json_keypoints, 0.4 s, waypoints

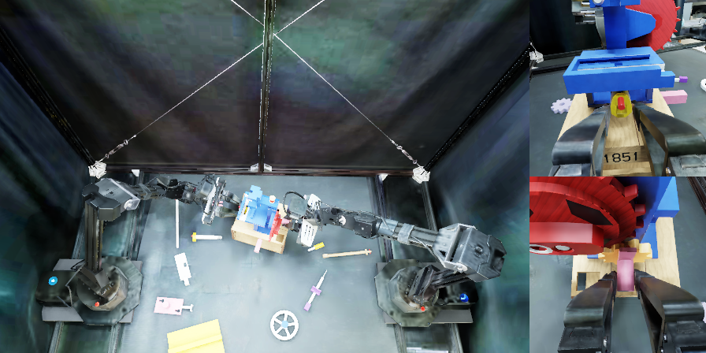R 188 -77 137, 21 70 -69, 97 -26 3, 15. L 229 56 129, -29 -96 -1, -96 29 -2, 19. Camera -214 21 1231, 45 -3 -89, 0 -100 3
{"right": {"points": [163.3, -160.9, 220.0, 171.5, -73.0, 136.9, 205.1, -81.9, 138.0]}, "left": {"points": [263.1, 170.6, 129.7, 209.9, 61.3, 128.2, 247.4, 50.0, 129.0]}}

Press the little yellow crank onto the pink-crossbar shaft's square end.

{"right": {"points": [163.1, -161.2, 220.0, 178.5, -75.2, 137.2, 197.8, -80.3, 137.9]}, "left": {"points": [262.8, 166.8, 131.1, 215.7, 55.7, 129.9, 240.8, 48.1, 130.5]}}
